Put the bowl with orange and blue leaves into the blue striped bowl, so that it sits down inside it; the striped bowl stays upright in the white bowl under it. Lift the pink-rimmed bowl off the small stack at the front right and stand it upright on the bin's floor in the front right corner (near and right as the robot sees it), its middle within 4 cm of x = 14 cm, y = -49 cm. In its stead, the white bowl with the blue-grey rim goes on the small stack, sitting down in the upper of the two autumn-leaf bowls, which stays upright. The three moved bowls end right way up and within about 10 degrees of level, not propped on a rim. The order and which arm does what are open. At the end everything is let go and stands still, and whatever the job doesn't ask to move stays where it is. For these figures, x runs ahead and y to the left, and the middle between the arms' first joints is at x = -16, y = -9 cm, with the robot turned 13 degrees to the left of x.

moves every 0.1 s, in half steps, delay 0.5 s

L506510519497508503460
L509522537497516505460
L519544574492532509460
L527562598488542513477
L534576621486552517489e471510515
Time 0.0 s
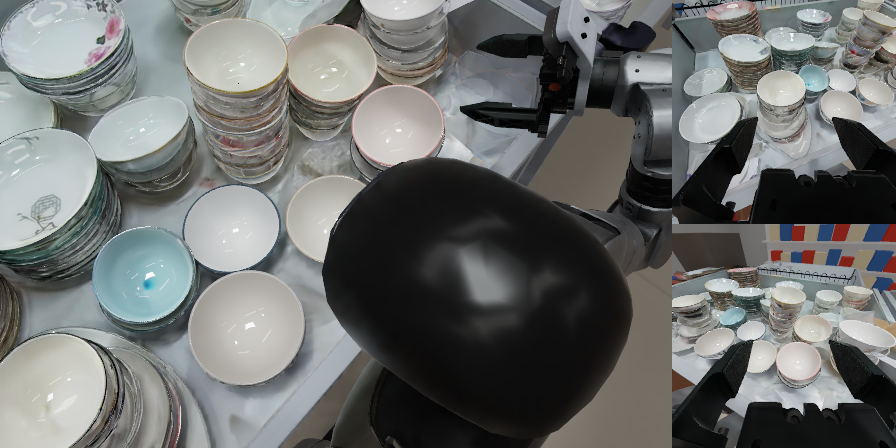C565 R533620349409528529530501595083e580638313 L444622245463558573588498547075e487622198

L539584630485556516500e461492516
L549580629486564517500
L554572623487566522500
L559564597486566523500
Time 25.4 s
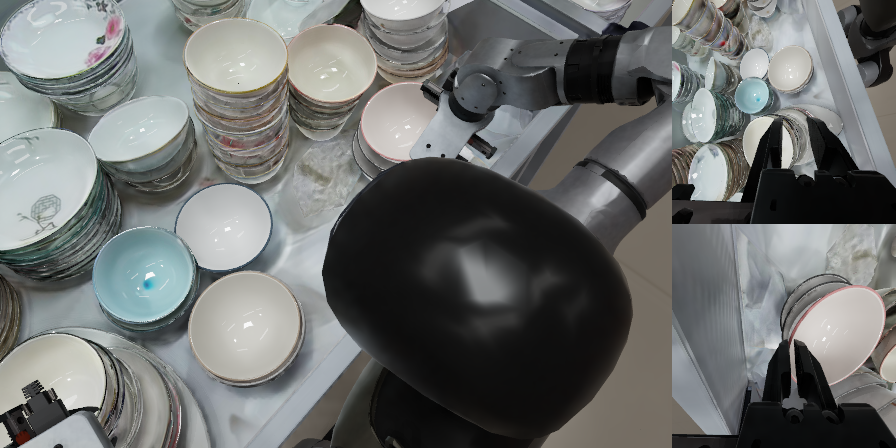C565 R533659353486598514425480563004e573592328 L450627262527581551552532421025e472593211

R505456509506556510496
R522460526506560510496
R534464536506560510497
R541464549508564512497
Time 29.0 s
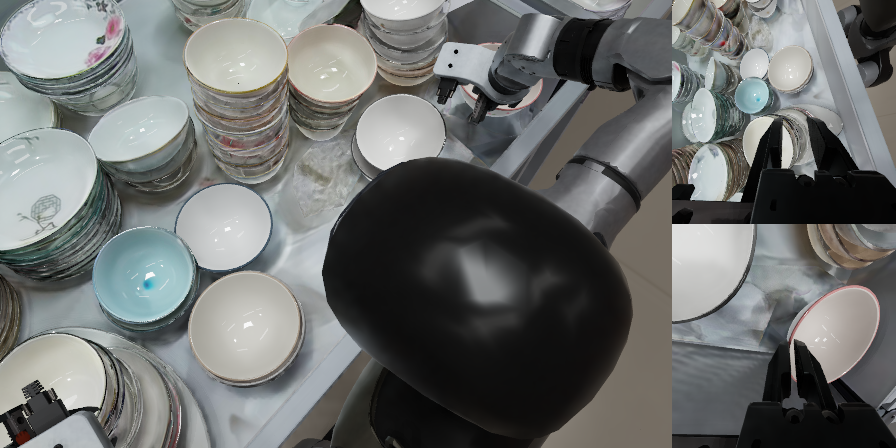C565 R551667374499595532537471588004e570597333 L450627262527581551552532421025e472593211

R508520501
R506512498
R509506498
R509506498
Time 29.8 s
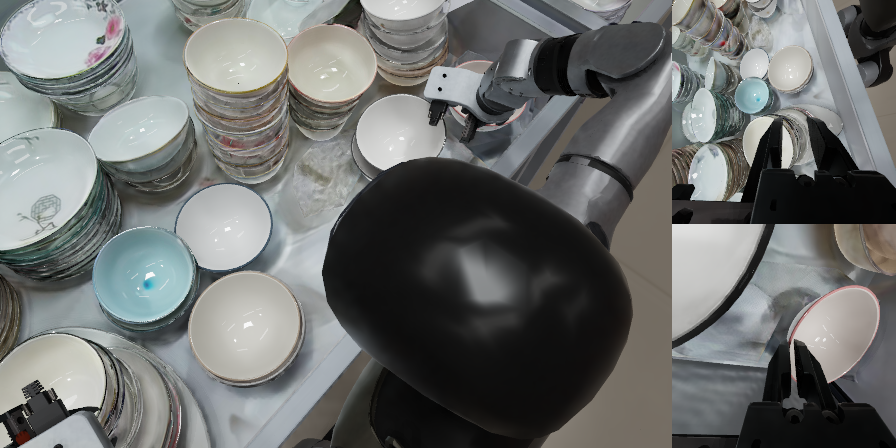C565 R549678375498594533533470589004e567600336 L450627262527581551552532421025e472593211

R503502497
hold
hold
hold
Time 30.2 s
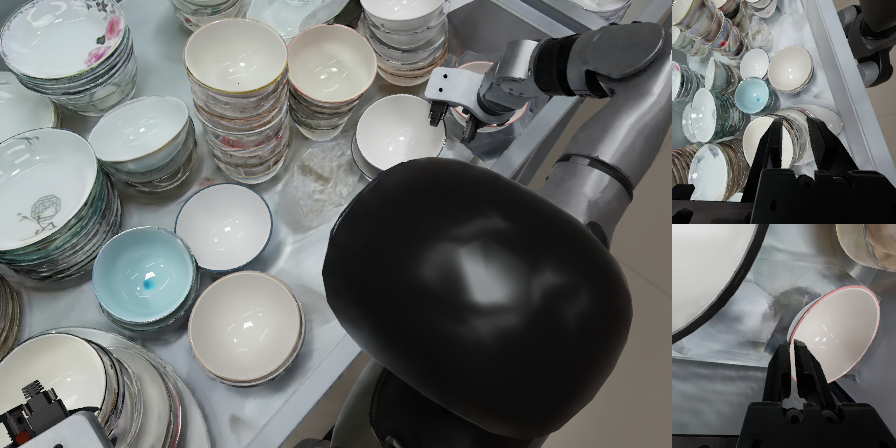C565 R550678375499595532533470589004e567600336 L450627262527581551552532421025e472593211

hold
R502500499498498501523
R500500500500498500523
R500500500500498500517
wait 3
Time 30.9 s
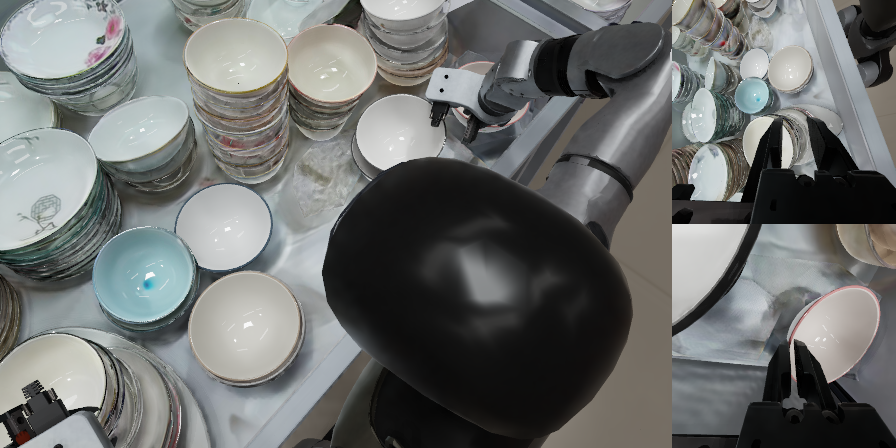C565 R550678374499595532533470589009e567600336 L450627262527581551552532421025e472593211

hold
R496480495
R495458491
R491422484498498501500
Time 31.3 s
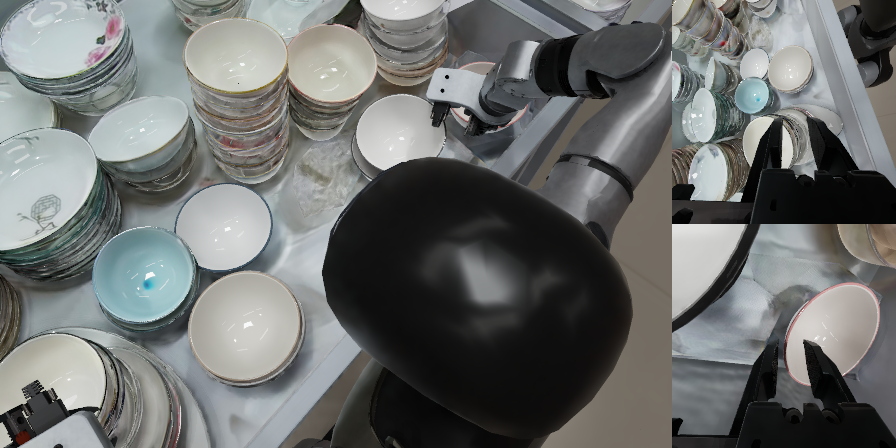C565 R550678375499595532533470589026e567600336 L450627262527581551552532421025e472593211

R489400481
R468400467497484503500
R449410457496474501500
R410444440495452504500
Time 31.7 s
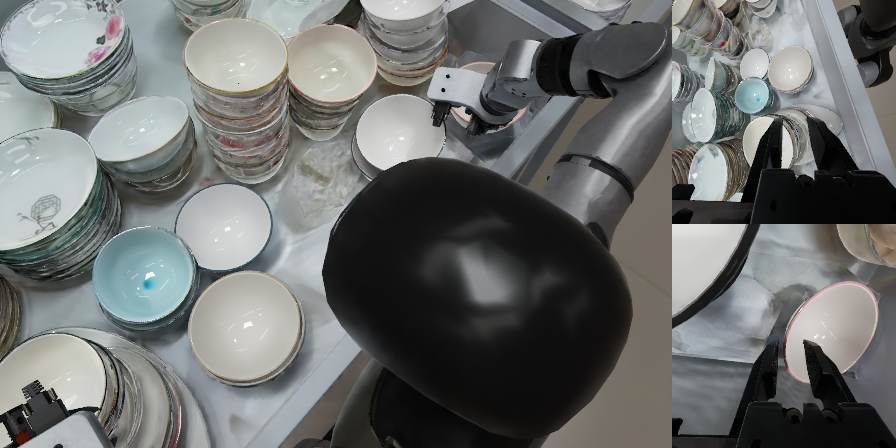C565 R551674374499595532533470589026e569598334 L450627262527581551552532421025e472593211

R380472430495438507500
R364492420494428511500
R359494418494428511500
R359498418494428511500
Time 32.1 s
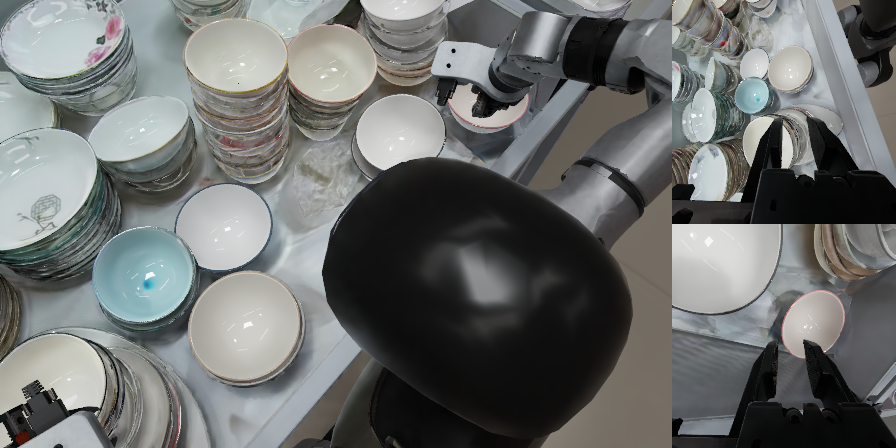C565 R545658368494595530525473593026e572594330 L450627262527581551552532421025e472593211

R362500419495428512500
R371512416495430512500
R371520413495428515500e416554541
R377530411495430515500e410566534
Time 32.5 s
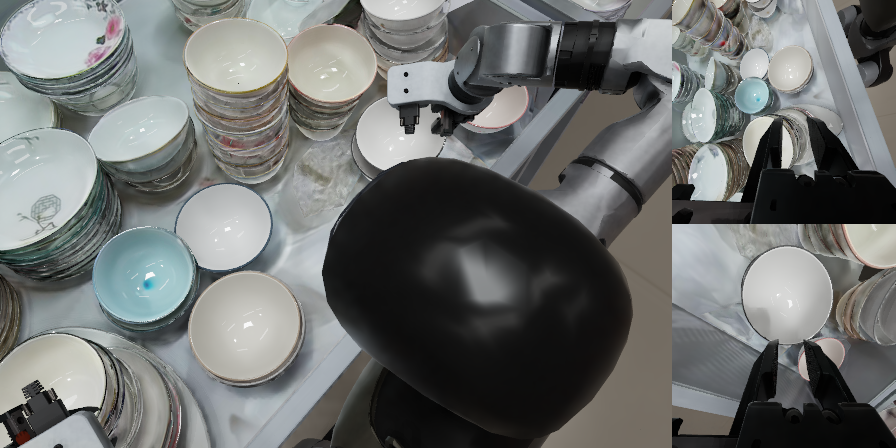C565 R525656356481596520492478597026e568595333 L450627262527581551552532421025e472593211

R375532418497432518500
R379524428500436521500
R394530431498440515500
R422522451499456511500
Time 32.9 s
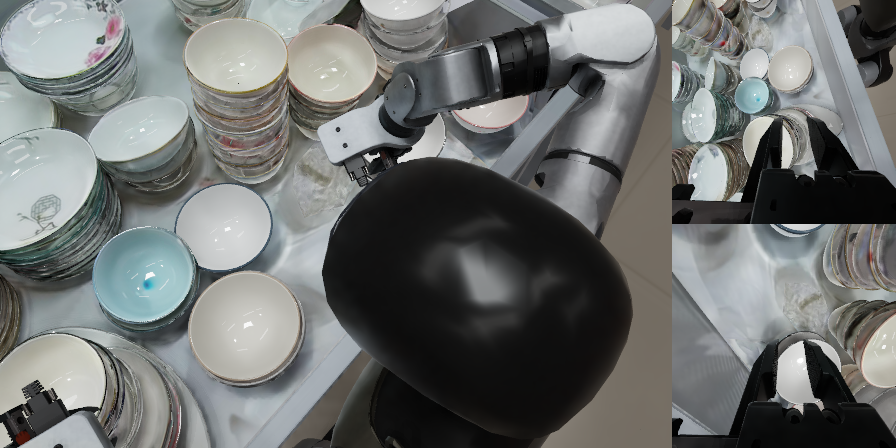C565 R503660340471596503451483585026e554601341 L450627262527581551552532421025e472593211

R441514466501468510500
R467502484501484507500
R479492492502492506500
R488488495501496504500
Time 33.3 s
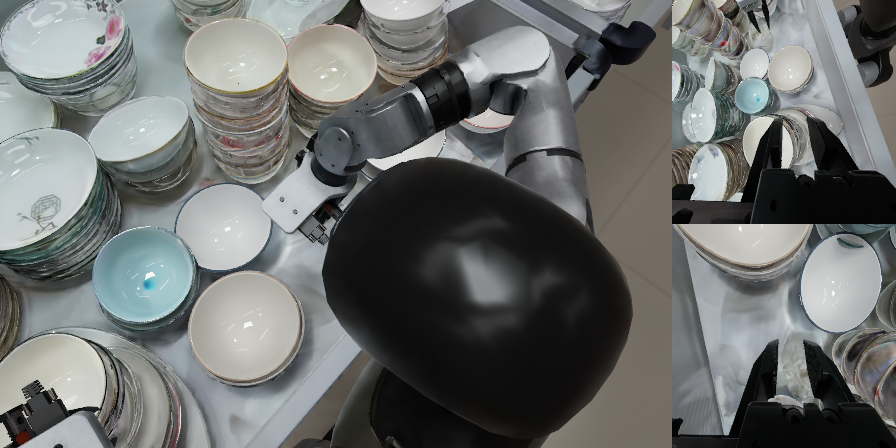C565 R482669324466592483420481558026e538612344 L450627262527581551552532421025e472593211

R489488494501496504500
R490488495
R489488494501496504500
R490490495
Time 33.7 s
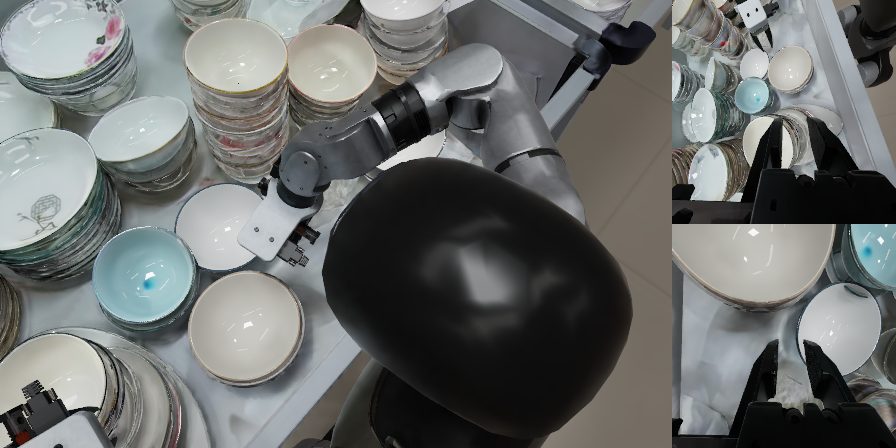C565 R478672322466592480416480551026e532615343 L450627262527581551552532421025e472593211

R495492497
R496494498
R497496500
hold
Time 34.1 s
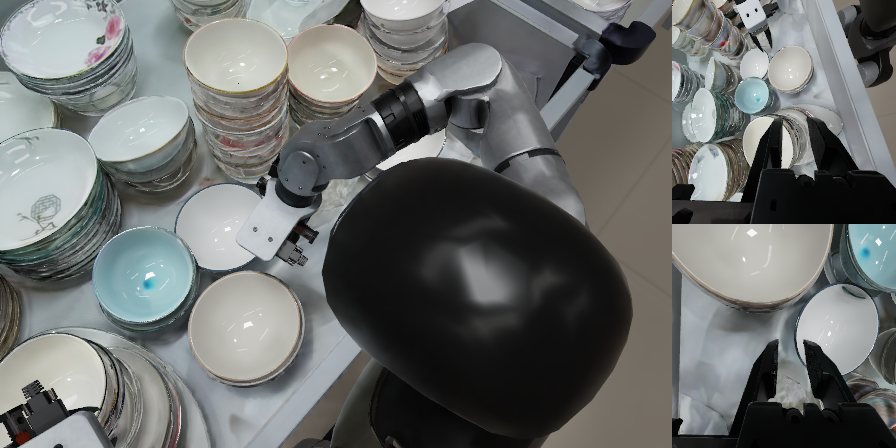C565 R477671321466592480416479550026e532614343 L450627262527581551552532421025e472593211

hold
hold
hold
R494518502
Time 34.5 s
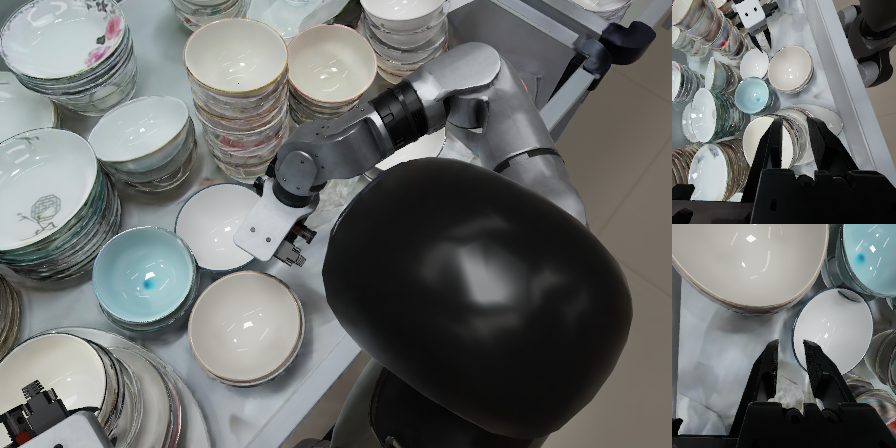C565 R476670321465591480416478549026e531614342 L450627262527581551552532421025e472593211

R487536506
R484550509
R488552511
R494534508
R500520506
R504510505
R506510500
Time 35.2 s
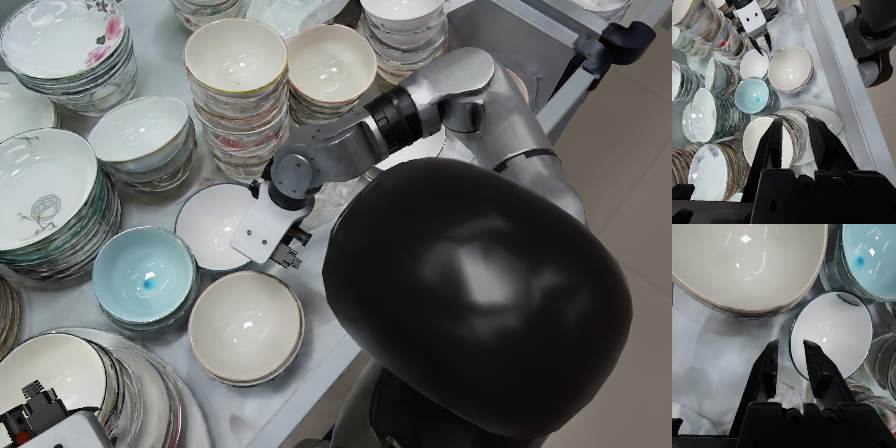C565 R474674321464591479415478548026e530616342 L450627262527581551552532421025e472593211

R506508498
R507508499
R504506499
R504504499
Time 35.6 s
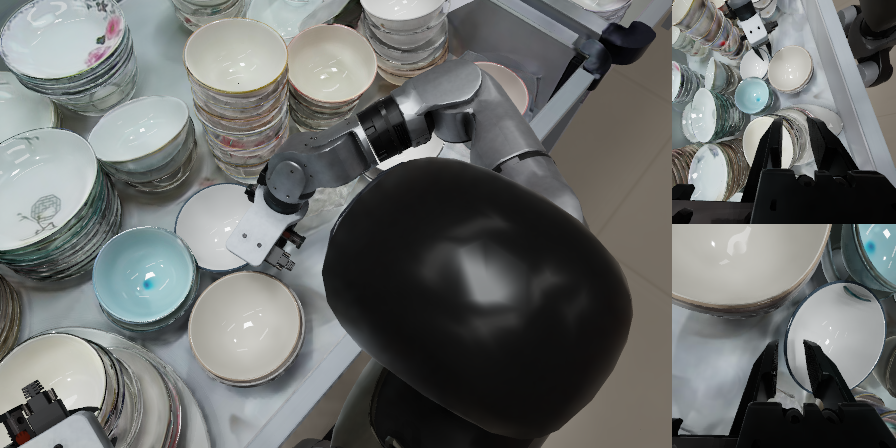C565 R472677323464591480416477549026e529619341 L450627262527581551552532421025e472593211

hold
hold
hold
hold
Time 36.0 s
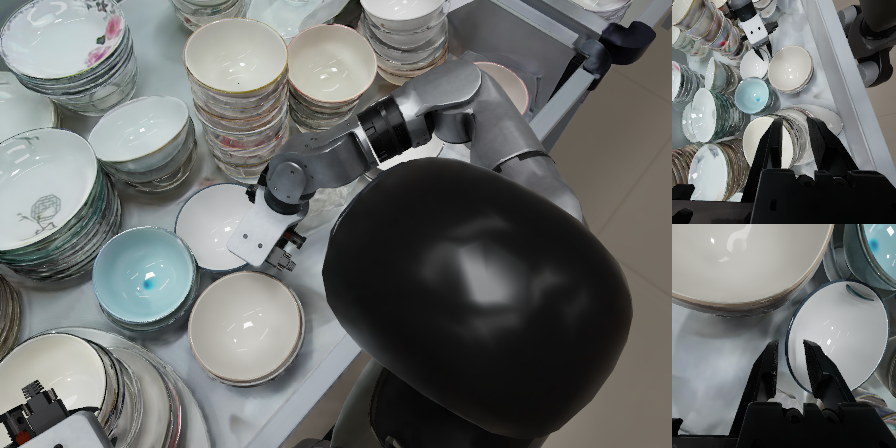C565 R473678323464591480416478549026e529619341 L450627262527581551552532421025e472593211

R500504500500502500474
R498508501500502500474
R497506500500500500487
R500506500500500500494
R503506497499500498494
R503506497499500498494
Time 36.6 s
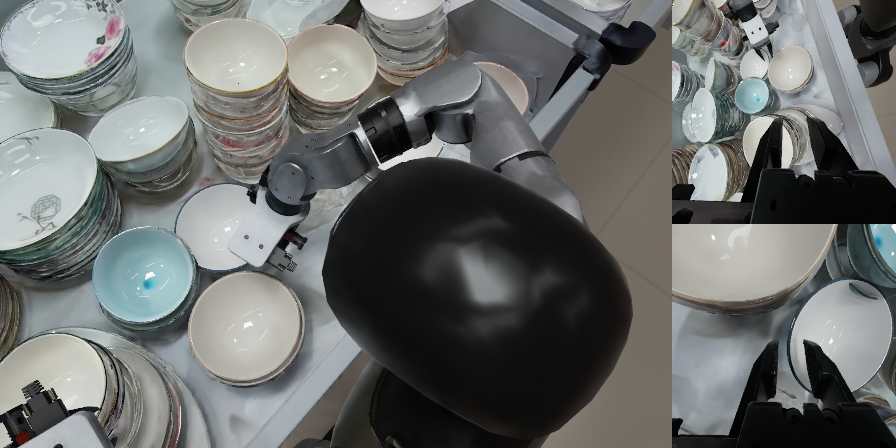C565 R473678323464591481416477549010e529619341 L450627262527581551552532421025e472593211

R521494506
R536480511
R554448514500498500494
R553420506
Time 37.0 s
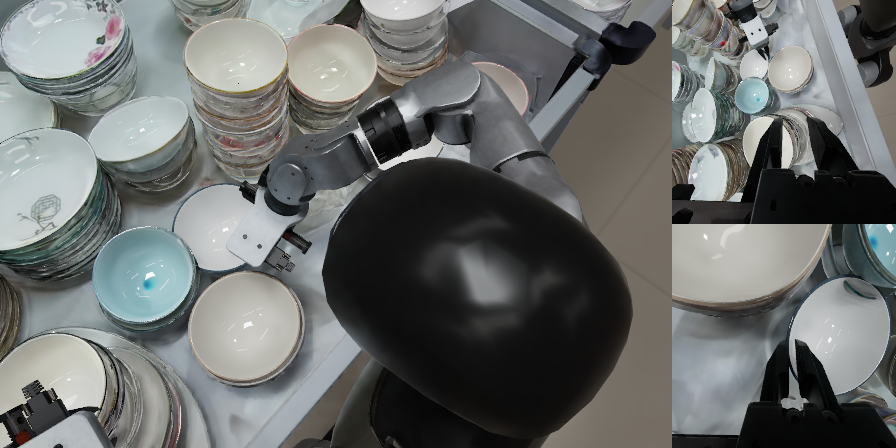C565 R472678323463591481416476549006e530618341 L450627262527581551552532421025e472593211

R558398500500490506495
R559386501499488508495
R574384499499486508495
R582384503501486510495
R589386507501486510495
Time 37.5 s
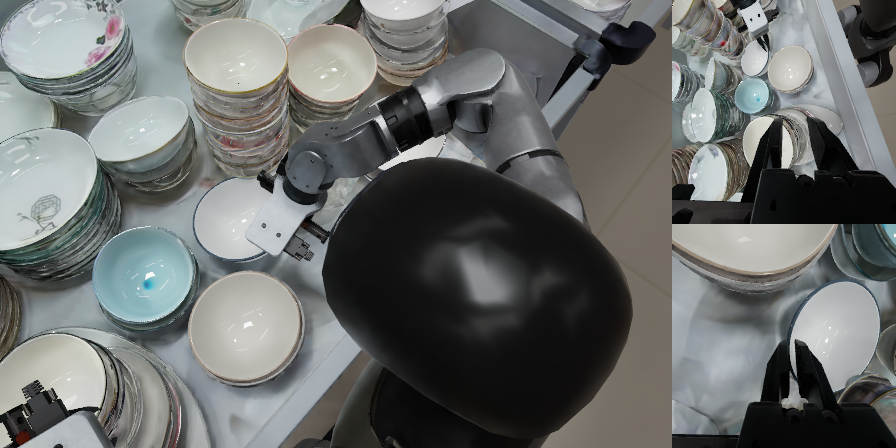C565 R483671327466592481416479550005e540612343 L450627262527581551552532421025e472593211

R587388506501484510495
R590422524499482508495
R596452549499484508495
R595502581500488506495
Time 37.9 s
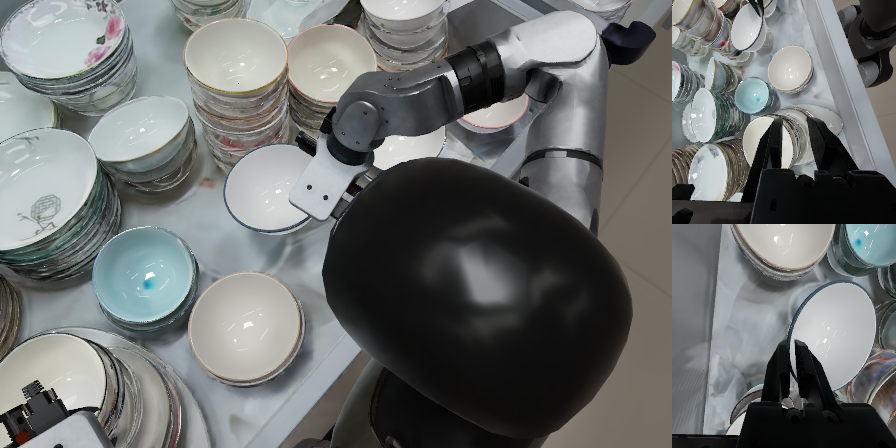C565 R496654330464592481415477548005e555602340 L450627262527581551552532421025e472593211

R591534595501490504495e502492493
R584550596501492504495e485506519
R581546596504496507495
R553524579508496512495
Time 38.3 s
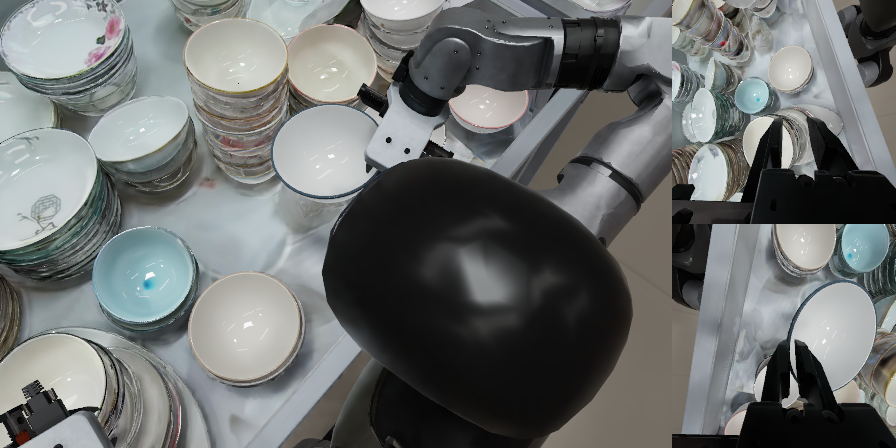C565 R514639335463590478413474542005e571593330 L450627262527581551552532421025e472593211

R547520560505500506495
R526506533
R510498518
R504492507501504504495
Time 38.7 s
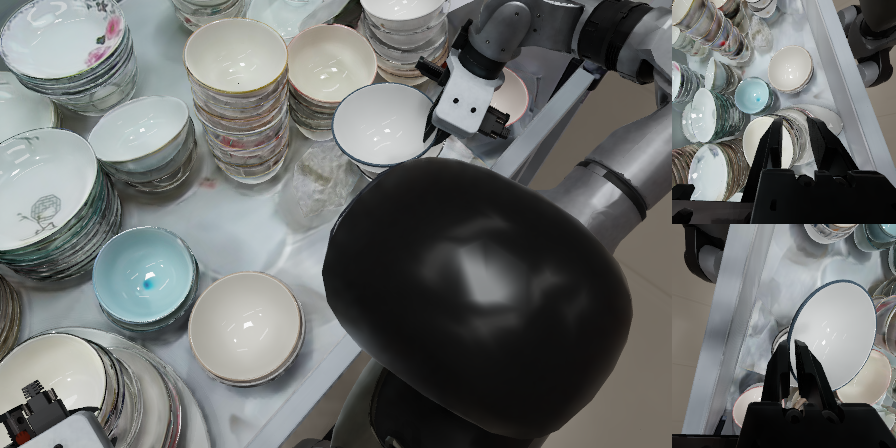C565 R529648350463590475411474537005e572593329 L450627262527581551552532421025e472593211

R501492507
R500494506
R500494506501504504495
R500496503
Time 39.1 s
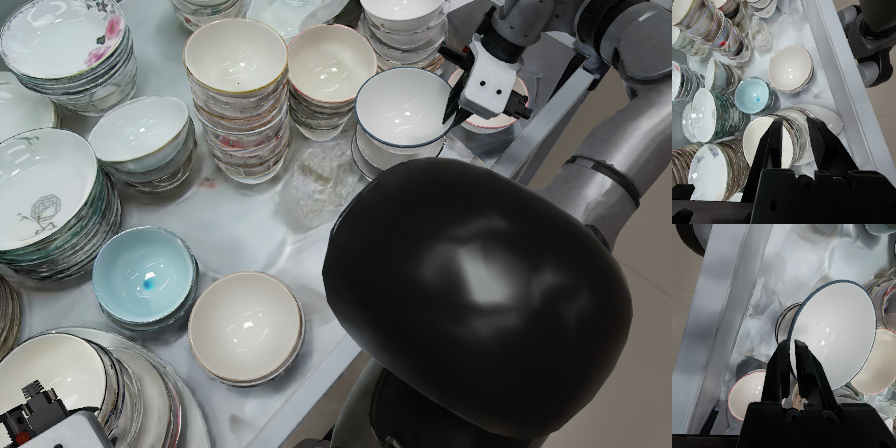C565 R535651357463590476411472535005e569597333 L450627262527581551552532421025e472593211

R500496503
R500496503
R501498502
hold
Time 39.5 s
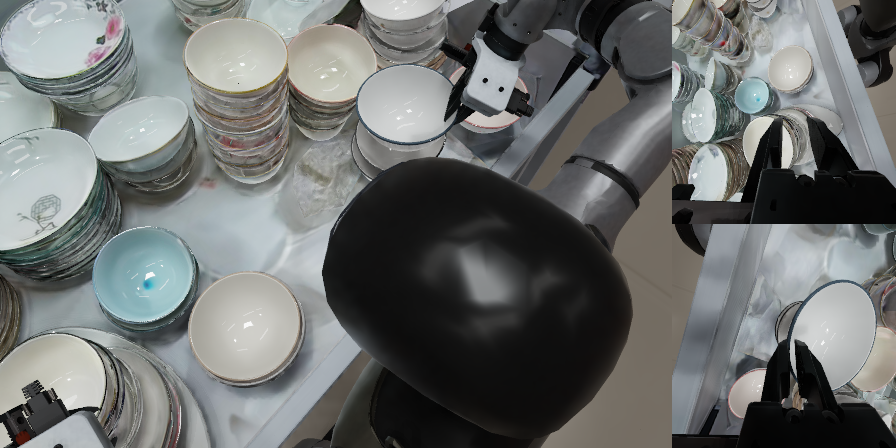C565 R535651357462589476411472536005e569597333 L450627262527581551552532421025e472593211

hold
hold
hold
R497518500504500502495
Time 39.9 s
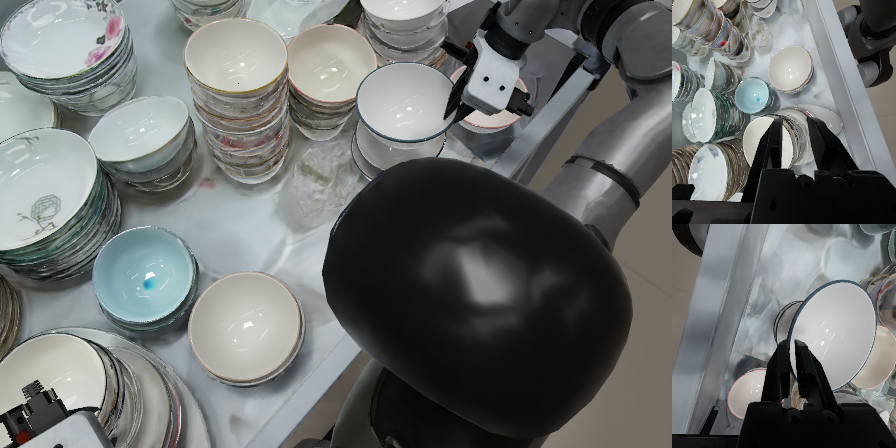C565 R535650357461589477412471537005e569597333 L450627262527581551552532421025e472593211

R494536500508500503495
R497554497508500501495
R499562496
R497552497
R499540496
R501520502
R501510502
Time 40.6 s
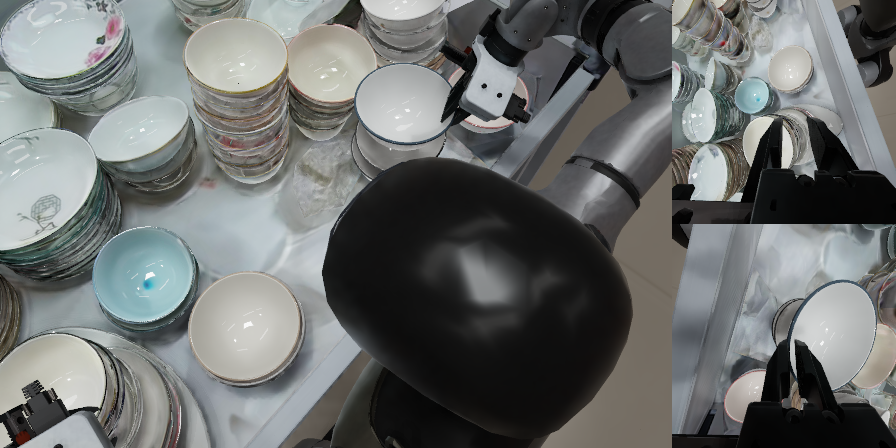C565 R534656358459589481413467536005e569598334 L450627262527581551552532421025e472593211

R500504500
R500504500
R499504498
R499504498
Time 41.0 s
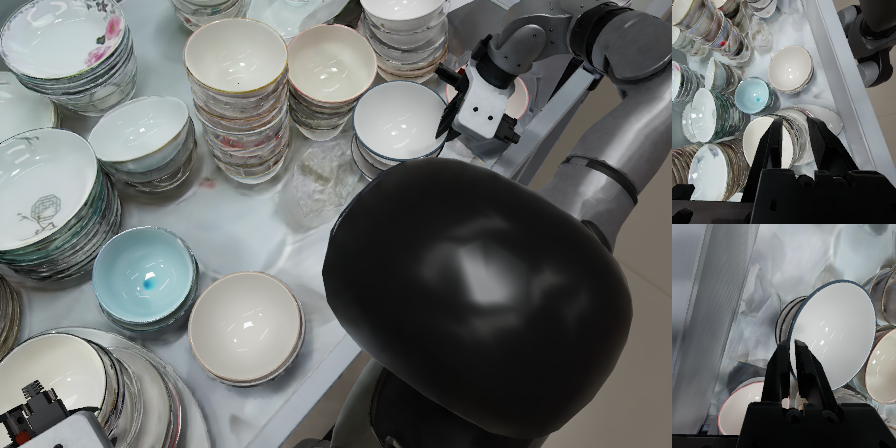C565 R534662357459589481413468536005e568599335 L450627262527581551552532421025e472593211

hold
hold
R502502499500498500536
R502500499500498500536
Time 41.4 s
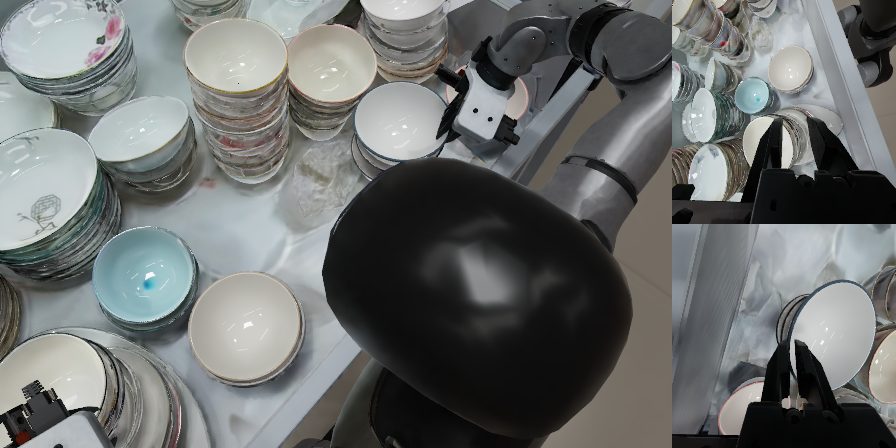C565 R534662357459589481413468536005e568599335 L450627262527581551552532421025e472593211

R502500499500498500527
R503502500500500497508
hold
hold
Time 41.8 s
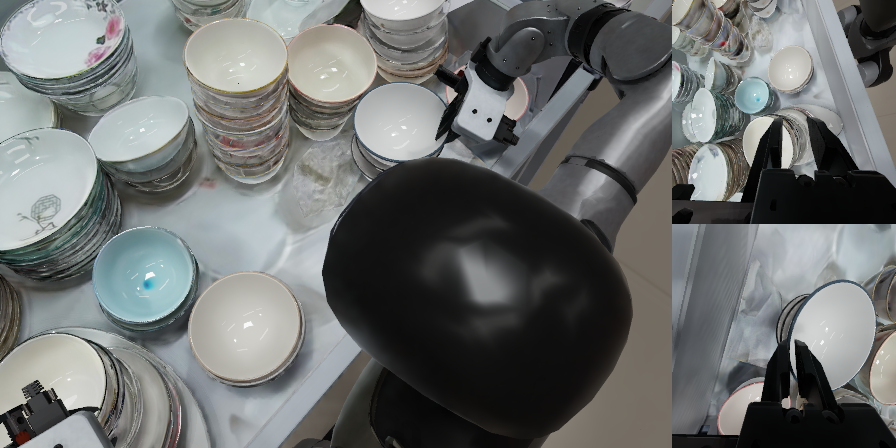C565 R534662357459589481412467536023e568600335 L450627262527581551552532421025e472593211

hold
R503478497
R507458496
R508422491498504504500
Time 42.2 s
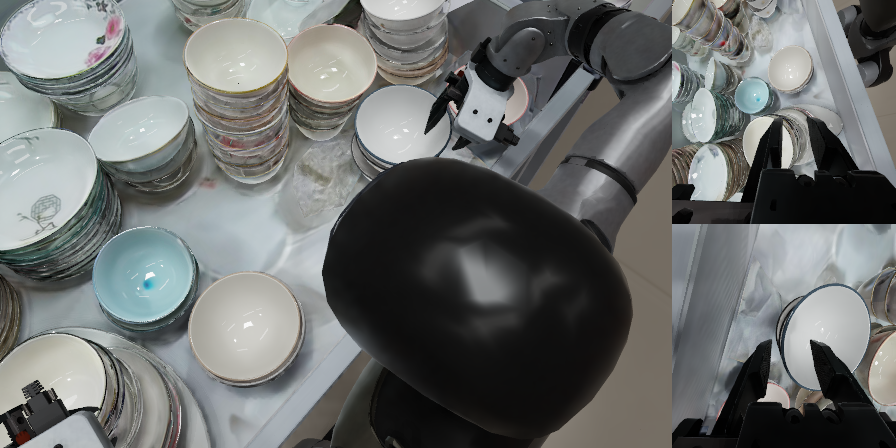C565 R534662357460589481412468535040e568599335 L450627262527581551552532421025e472593211

R508402485495506507500
R504410483495506510500
R497432484494504511500
R496462490495502507500
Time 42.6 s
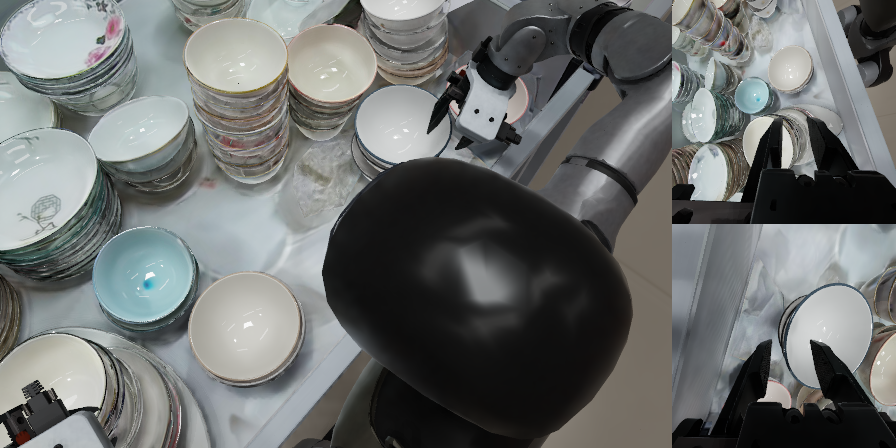C565 R535659357461590481412469535040e569598333 L450627262527581551552532421025e472593211

R495482494
R496492498
R496496501
R497496503
